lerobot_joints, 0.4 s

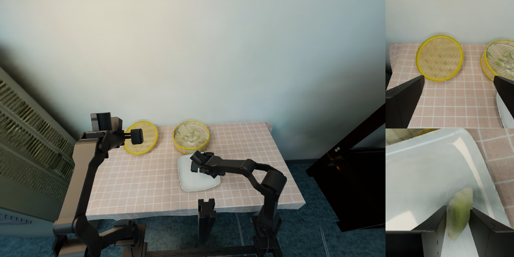R joints 45 107 61 -25 23 53, 315 -77 41, 48 -7 -88, -19 -98 -3, 21. L joints 0 73 85 -53 1 0, 349 300 345, 75 -1 -66, 0 -100 2, 85. Camera -94 16 855, 67 -2 -74, -6 -100 -3
{"right_j1.pos": 45.3, "right_j2.pos": 107.4, "right_j3.pos": 60.6, "right_j4.pos": -25.1, "right_j5.pos": 22.6, "right_j6.pos": 53.1, "right_grip.pos": 25, "left_j1.pos": 0.4, "left_j2.pos": 72.6, "left_j3.pos": 84.9, "left_j4.pos": -53.4, "left_j5.pos": 0.8, "left_j6.pos": -0.4, "left_grip.pos": 99}

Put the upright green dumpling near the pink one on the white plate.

{"right_j1.pos": 45.3, "right_j2.pos": 109.4, "right_j3.pos": 60.0, "right_j4.pos": -22.9, "right_j5.pos": 22.5, "right_j6.pos": 53.0, "right_grip.pos": 19, "left_j1.pos": 0.4, "left_j2.pos": 72.6, "left_j3.pos": 84.9, "left_j4.pos": -53.4, "left_j5.pos": 0.8, "left_j6.pos": -0.4, "left_grip.pos": 99}
